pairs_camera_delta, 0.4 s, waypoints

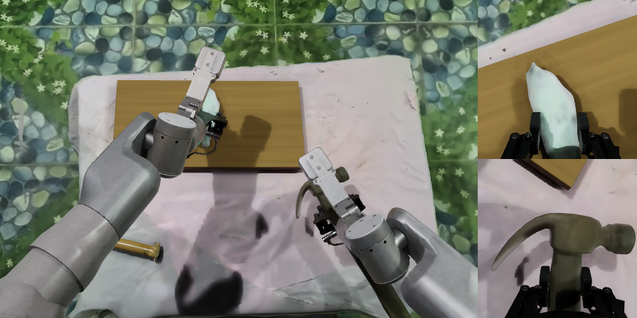R 165 86 1124, -12 -17 98, 85 -53 1, 28. L -59 -84 1180, 17 -25 95, 94 33 -8, 33. Camera 1180, 0 -24 -97

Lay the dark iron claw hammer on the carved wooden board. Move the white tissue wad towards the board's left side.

R: position x=-31 y=-46 z=+12 rotation rx=-0.2 ry=-2.9 rz=-11.9 grip=-28 | L: position x=-28 y=+17 z=-4 rotation rx=-0.1 ry=+3.8 rz=+15.4 grip=-33
